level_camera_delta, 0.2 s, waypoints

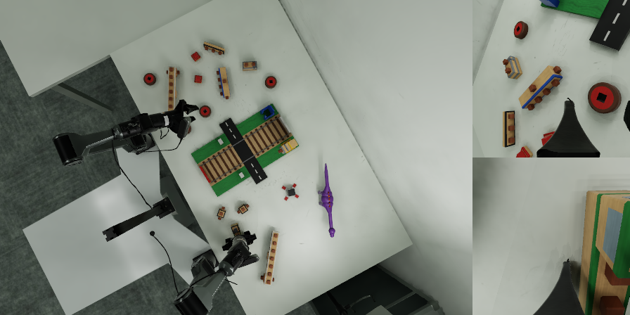R 17 1309 -294, 0 100 0, -94 0 -35, 55. L -167 1197 228, 70 65 30, -32 66 -67, 47. Camera 1331, 0 100 4, 100 0 0

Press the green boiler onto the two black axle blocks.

R501506499500500500501 L500499500501501499501
